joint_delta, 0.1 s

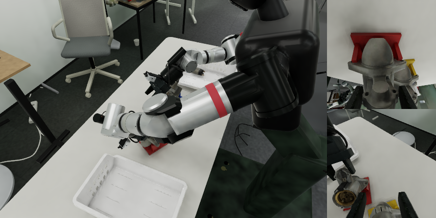R joints -46 -25 38 -90 -38 42 -92, 438 53 206, 48 64 -61, 77 -63 -6, 49. L joints -69 48 -72 -43 126 67 33, 387 208 129, -16 -55 -82, 92 -39 8, 53. Camera 41 691 913, 31 -61 -73, -89 -45 0

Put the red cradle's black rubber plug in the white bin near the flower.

R438554608559527510538499 L500500500500500500500459
